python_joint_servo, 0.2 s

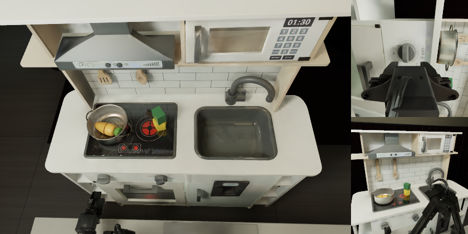R joints 85 24 35 -84 77 58, 176 265 -42, 97 -6 -24, 24 -1 97, 34. Camera 3 -1 724, 50 4 -87, -2 -100 -6
arm.servo_j([1.488, 0.420, 0.606, -1.471, 1.345, 1.011])
arm.gripper.move(0.034)

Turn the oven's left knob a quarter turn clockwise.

arm.servo_j([1.507, 0.409, 0.618, -1.467, 1.357, 1.011])
arm.gripper.move(0.035)
